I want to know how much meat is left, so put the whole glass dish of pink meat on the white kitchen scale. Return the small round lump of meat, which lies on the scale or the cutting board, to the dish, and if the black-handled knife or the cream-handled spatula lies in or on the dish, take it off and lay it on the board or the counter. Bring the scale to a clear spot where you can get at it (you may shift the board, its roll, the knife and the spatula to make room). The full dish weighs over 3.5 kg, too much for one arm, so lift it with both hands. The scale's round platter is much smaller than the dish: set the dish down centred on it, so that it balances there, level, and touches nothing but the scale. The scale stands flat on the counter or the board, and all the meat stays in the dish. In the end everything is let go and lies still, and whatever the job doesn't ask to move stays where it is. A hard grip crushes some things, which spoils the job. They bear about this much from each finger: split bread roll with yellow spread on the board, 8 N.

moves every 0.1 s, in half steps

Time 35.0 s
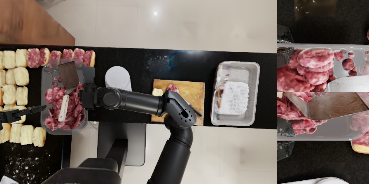C587 R425673256457590510590543502007e536615228 L365675237542588523590456503007e321588154

R529504511 L530502509
R530504509 L529502508
R531504510 L531502508
R533504512 L533502509
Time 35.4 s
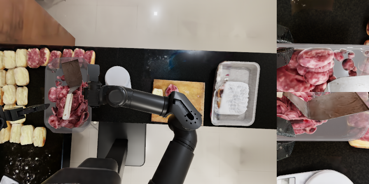C587 R430673259457590510590543502007e540613227 L371675239542588523590456503007e320588157

R531504510 L530502509
R530504509 L531502508
R531504510 L531502508
R533504512 L533502509
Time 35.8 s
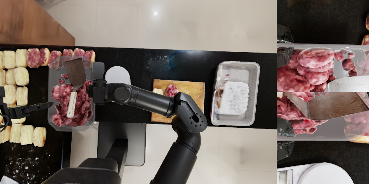C587 R435673261457590510590543503007e544612226 L376675242542588523590456503007e320588161

R531504510 L531502508
R531504510 L531502508
R533504509 L533502506
R534504510 L534502508
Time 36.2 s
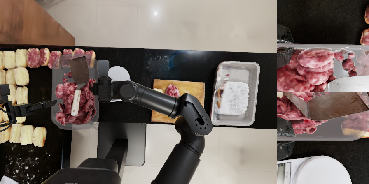C587 R441673263457590510590543503007e547611224 L381675244542588523590456503007e319589164

R530504509 L530502506
R530504509 L531502508
R531504510 L531502508
R534504510 L534500508
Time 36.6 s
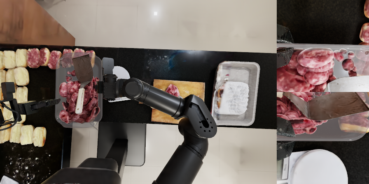C587 R445674265457590510590543503007e549609223 L386675246542588523590456503007e319590168

R531504510 L533500506
R531504510 L533502506
R533504509 L533502506
R534504510 L534500508
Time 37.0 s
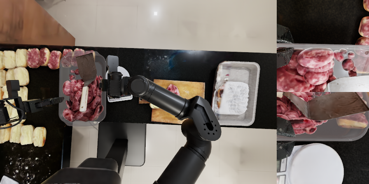C587 R451674268457590510590543503007e552608222 L391675249542588523590456503007e319590172

R531504510 L531500508
R531504510 L531500508
R534504510 L533500506
R537504510 L536500506
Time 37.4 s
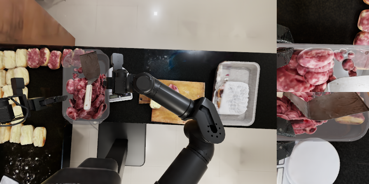C587 R456674270457590510590543503007e554607220 L396675251542588523590456503007e320591177

R533504509 L533500506
R533504509 L533502506
R534504510 L533502506
R534502510 L534500508
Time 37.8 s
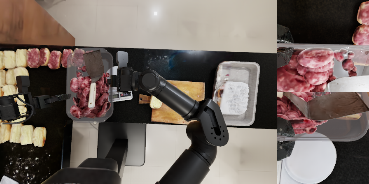C587 R461674272457590510590543503007e556606219 L401675253542588523590456503007e321592182

R531502510 L533500506
R531502510 L533500506
R533504509 L533500506
R534502510 L534500508
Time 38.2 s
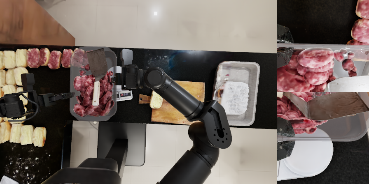C587 R466674274457590510590543503007e557605218 L407675256542588523590456503007e322593187

R531502510 L533500506
R531502510 L533500506
R534502510 L533500506
R534502510 L534500508
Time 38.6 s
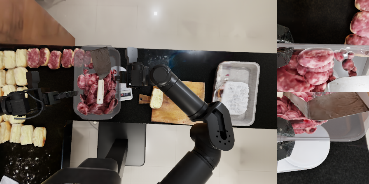C587 R471674277457590510590543503007e558604218 L412675258542588523590456503007e323594192

R531502510 L530500506
R531502510 L533500506
R534502510 L533500506
R536500512 L534500508
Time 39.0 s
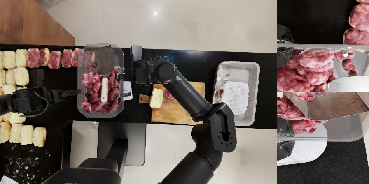C587 R476674279457590510590543503007e559603217 L417675260542588523590456503007e325595197

R531500510 L530500506
R531500510 L531500508
R533502512 L533500506
R536500512 L534498508
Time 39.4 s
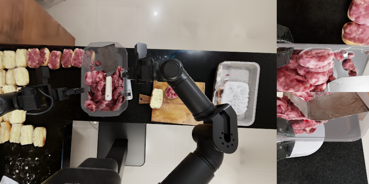C587 R481674281457590510590543503007e559602217 L422675262542588523590456503007e327596201

R531500510 L531498508
R531500510 L531498508
R533500512 L533498509
R536498512 L534498508
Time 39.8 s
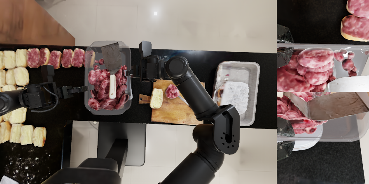C587 R486674283457590510590543503007e560601217 L427675264542588523590456503007e330597206

R533498512 L531496508
R529500511 L529498508
R527502509 L527502506
R526504511 L526502505
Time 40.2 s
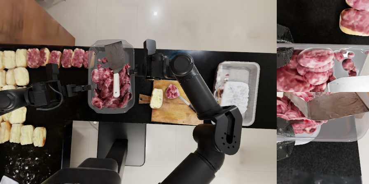C587 R490675285457590510590543503007e560601217 L431676266542588522590456503007e332597210

R524504509 L523502505
R519502507 L517500502
R513506504 L514504500
R511510503 L511510500
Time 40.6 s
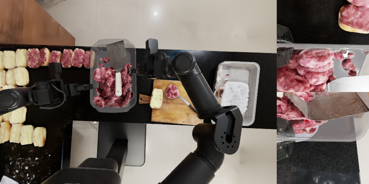C587 R493676286457590510590543503007e559601218 L434677268542588523590456503007e334598212

R513512501 L511512497
R510514498 L510512495
R510514498 L510512495
R510510498 L508508494
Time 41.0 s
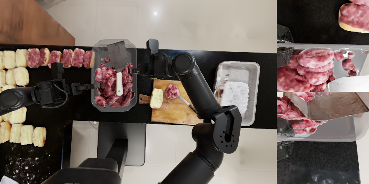C587 R494678287457590510590543503007e559601218 L434679268542588523590456503007e335599213

R507508498 L505506494
R506510497 L505508494
R507510498 L505508494
R507510496 L505508494
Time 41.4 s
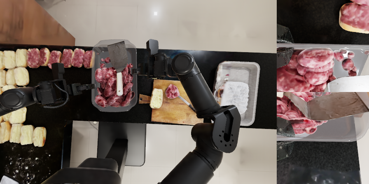C587 R494679287457590510590543503007e558602218 L435680268542588523590456503007e335600213

R507510498 L505508494
R507510498 L505508494
R507508498 L505506494
R507508496 L507506493
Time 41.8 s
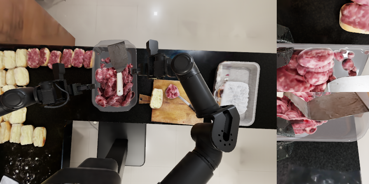C587 R494680287457590510590543503007e558602218 L435681268542588523590456503007e335600213

R507508496 L507506493
R507508498 L505506494
R507508498 L505506494
R507508498 L505506494
